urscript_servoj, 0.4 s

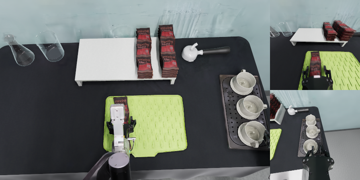R joints -61 56 37 -120 70 25 -14, 351 -446 106, 73 -5 -68, -7 -100 0, 28. L joints 3 8 38 -107 -34 32 55, 412 79 43, 78 7 -62, 9 -100 0, 69. Camera 149 1 862, 43 3 -90, 3 -100 -2
servoj([-1.0703, 0.9832, 0.6467, -2.1007, 1.2293, 0.4327, -0.2452]) # right
rq_move(151) # right
servoj([0.0598, 0.1354, 0.6557, -1.8718, -0.5933, 0.5636, 0.9526]) # left
rq_move(0) # left

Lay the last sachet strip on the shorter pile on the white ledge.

rq_move(152) # right
servoj([0.0456, 0.1645, 0.6888, -1.8175, -0.6132, 0.4966, 0.9489]) # left
